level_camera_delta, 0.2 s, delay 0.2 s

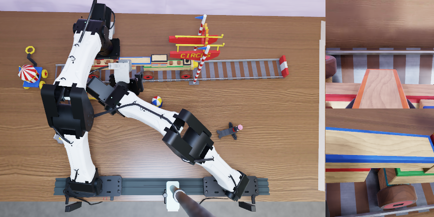R -95 793 367, 27 51 82, 95 -29 -13, 70. L -186 791 447, -1 97 24, 100 1 3, 31. Camera 912, 2 96 28, 100 -2 0

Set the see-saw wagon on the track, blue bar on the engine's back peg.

R500500500500500500501 L499501498501499500469
